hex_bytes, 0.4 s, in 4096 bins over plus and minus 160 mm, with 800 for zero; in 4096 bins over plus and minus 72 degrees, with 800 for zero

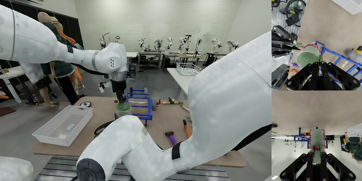R -70 418 396, 6 50 86, -100 0 7, 19. L -83 372 504, 2 100 -8, -44 8 90, 4. Camera 571, 1 47 88, 100 -1 0

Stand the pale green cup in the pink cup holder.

8008008008008008007C98027FB7F7800800800AA5
